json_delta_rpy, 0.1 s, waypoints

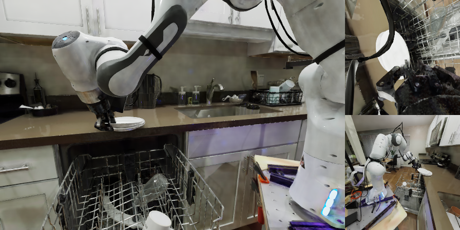R 684 31 58, 19 -58 -79, -26 74 -62, 31. Camera 235 527 245, 36 -91 -23, -93 -37 0

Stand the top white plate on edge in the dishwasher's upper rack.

{"arm": {"position": {"x": 5.7, "y": -0.5, "z": 3.4}, "rotation": {"roll": 0.1, "pitch": -0.8, "yaw": 0.6}, "grip": 0.36}}
